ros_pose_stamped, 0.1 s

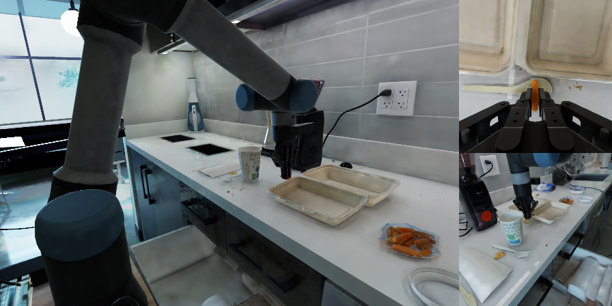R 574 83 51, 1 -6 -100, -100 -9 0, 8. Camera -17 -426 316, 57 79 -24, 80 -60 -5
pose: {position: {x: 0.5736, y: 0.0828, z: 0.0510}, orientation: {x: 0.738, y: -0.674, z: 0.024, w: 0.022}}
gripper: {position: 0.0084}

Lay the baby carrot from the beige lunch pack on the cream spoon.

pose: {position: {x: 0.5734, y: 0.0797, z: 0.0375}, orientation: {x: 0.737, y: -0.675, z: 0.021, w: 0.024}}
gripper: {position: 0.0005}
